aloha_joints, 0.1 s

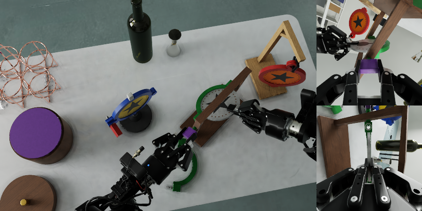R joints 41 -52 18 82 -19 23 1, 424 -211 156, 55 66 -51, 43 31 85, 7. L joints -27 1 -15 -62 108 31 -13, 374 -79 130, 61 -79 0, 69 53 -49, 33. Camera 202 34 1011, 29 -4 -96, -14 -99 0
[-0.471, 0.009, -0.261, -1.075, 1.881, 0.545, -0.226, 0.38, 0.717, -0.911, 0.315, 1.438, -0.324, 0.398, 0.016, 0.08]

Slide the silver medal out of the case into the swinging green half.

[-0.471, 0.009, -0.261, -1.075, 1.881, 0.545, -0.226, 0.00, 0.718, -0.911, 0.314, 1.438, -0.324, 0.398, 0.018, 0.42]
